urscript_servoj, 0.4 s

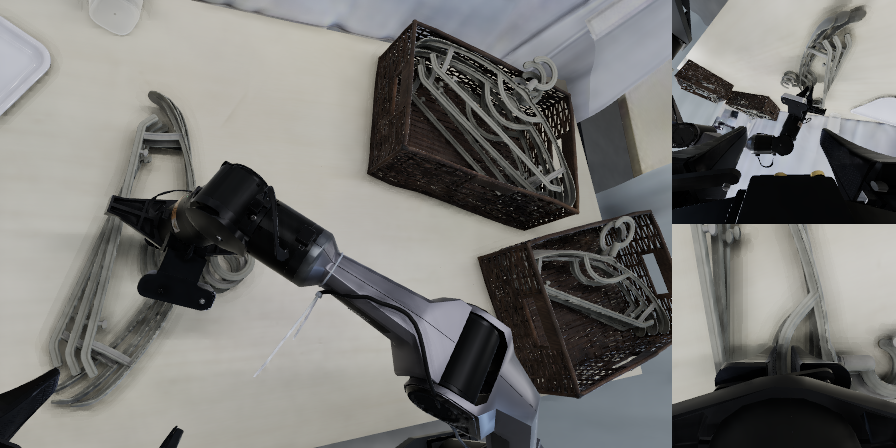R joints 51 139 -120 -2 64 -113, 331 113 44, 13 12 -98, -26 -96 -15, 14. L joints -84 21 -30 38 62 114, 133 183 246, 60 -56 -57, 50 82 -28, 99. Camera 162 206 684, 26 -45 -85, -8 -89 45
servoj([0.8919, 2.4343, -2.0920, -0.0285, 1.1184, -1.9643]) # right
rq_move(219) # right
servoj([-1.4736, 0.3693, -0.5249, 0.6633, 1.0872, 1.9949]) # left
rq_move(2) # left

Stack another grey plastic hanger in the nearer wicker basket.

servoj([0.8925, 2.3776, -2.0936, -0.0283, 1.1450, -1.9638]) # right
rq_move(255) # right
rq_move(0) # left
